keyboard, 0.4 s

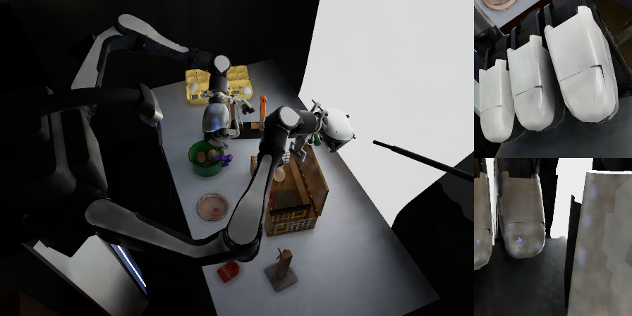R 226 766 642, -10 76 64, -99 -2 -12, 18, tips 34 94 68, 35 49 73, 22 72 5, 35 72 -11, 51 70 -24. L -36 889 738, -18 98 5, -18 2 -98, 36, tips 36 -102 73, 37 -41 74, 19 -71 12, 34 -70 -2, 41 -78 -26. Camera 1023, 0 80 60, 100 0 0

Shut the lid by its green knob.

R> a50 f8 s9 i1 l2 x18 L> a7 r4 w38 q10 l2 z12 thumb 0 -1 0 index 0 1 0
